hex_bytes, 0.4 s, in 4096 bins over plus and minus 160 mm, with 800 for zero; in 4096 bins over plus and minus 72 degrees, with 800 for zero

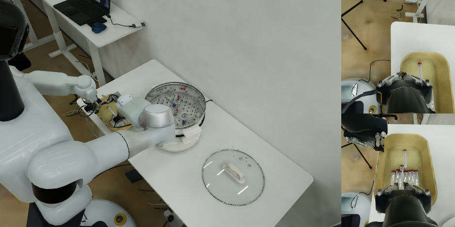R -282 1127 907, -32 87 38, 76 0 65, 17. L -403 1106 948, -6 96 29, 75 -15 64, 4. Camera 1153, 0 76 65, 100 0 0

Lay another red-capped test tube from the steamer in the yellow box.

8A481A5FF7FE8037FDD18800800800800800800FFF
